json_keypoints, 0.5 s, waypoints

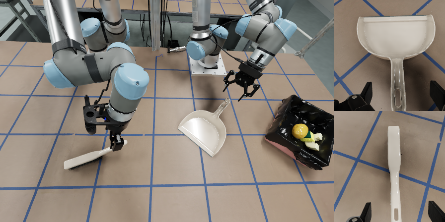R 633 -159 180, 15 -40 -91, -93 -36 0, 79. L 415 375 175, 34 -31 -89, -68 -73 0, 79. Camera 814 24 705, -50 6 -86, 2 100 6
{"right": {"points": [615.1, -111.2, 288.7, 679.1, -140.9, 179.8, 587.2, -176.4, 180.0]}, "left": {"points": [374.9, 411.5, 281.8, 381.7, 338.2, 174.8, 449.1, 411.1, 175.2]}}

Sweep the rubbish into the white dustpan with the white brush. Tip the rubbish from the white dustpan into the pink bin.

{"right": {"points": [614.9, -111.3, 288.5, 679.1, -140.9, 179.7, 586.8, -176.3, 179.8]}, "left": {"points": [373.9, 412.8, 285.5, 380.8, 339.4, 178.6, 448.2, 412.3, 179.0]}}
